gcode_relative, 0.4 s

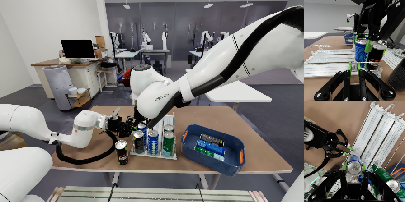R 369 79 127, 19 7 -98, 32 -95 0, 54. L 403 116 65, -13 -97 -22, -99 13 1, 21. Camera -155 7 569, 88 3 -47, 3 -100 -1

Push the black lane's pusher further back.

T1 G91 G1 X1.0 Y-1.0 Z-0.6 A0.0 B0.0 C0.0 S13.9
T2 G91 G1 X-0.4 Y-2.1 Z-0.1 A-0.1 B-0.1 C0.2 S0.1
